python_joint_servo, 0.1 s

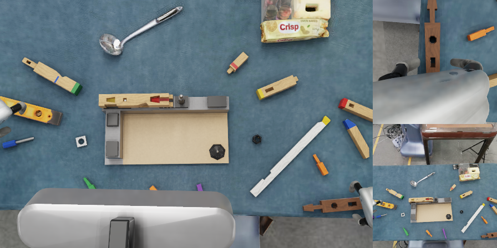R joints 0 -64 -11 -77 -93 72 1, 180 -489 72, -1 17 -98, 100 9 1, 56, tips 2 90 129, -9 137 149, -17 78 93, -35 75 87, -51 83 81. L joints -35 -49 8 -70 116 70 -26, 375 368 214, -1 -28 -96, 75 -64 18, 42, tips -1 87 125, 19 123 151, 18 80 75, 34 84 73, 51 87 68. Camera 226 -42 1136, 15 0 -99, 0 -100 0
right.servo_j([0.005, -1.116, -0.195, -1.339, -1.630, 1.257, 0.023])
right.gripper.move(0.056)
right.move_thumb(0.002, 0.090, 0.129)
right.move_index(-0.009, 0.137, 0.149)
right.move_middle(-0.017, 0.078, 0.093)
right.move_ring(-0.035, 0.075, 0.087)
right.move_little(-0.051, 0.083, 0.081)
left.servo_j([-0.613, -0.860, 0.138, -1.221, 2.028, 1.222, -0.447])
left.gripper.move(0.042)
left.move_thumb(-0.001, 0.087, 0.125)
left.move_index(0.019, 0.123, 0.151)
left.move_middle(0.018, 0.080, 0.075)
left.move_ring(0.034, 0.084, 0.073)
left.move_little(0.051, 0.087, 0.068)

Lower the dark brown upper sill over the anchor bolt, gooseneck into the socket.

right.servo_j([0.006, -1.170, -0.193, -1.286, -1.622, 1.242, 0.024])
right.gripper.move(0.053)
right.move_index(-0.009, 0.138, 0.149)
left.gripper.move(0.048)
